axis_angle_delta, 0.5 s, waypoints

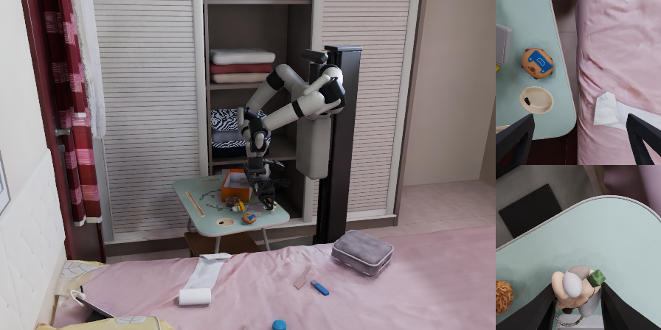R 231 107 33, -27 14 -95, 47 88 -1, 37. L 356 238 183, 1 0 -100, 14 99 0, 79. Camera 927 1695 851, -33 -88 -34, -94 35 0

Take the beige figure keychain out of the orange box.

right position: -0.1 0.3 -0.8; rotation: 0.79 -0.24 0.57 1.3; gripper: 5.7
left position: 0.0 0.0 0.0; rotation: -0.35 0.08 -0.93 0.8; gripper: 8.0
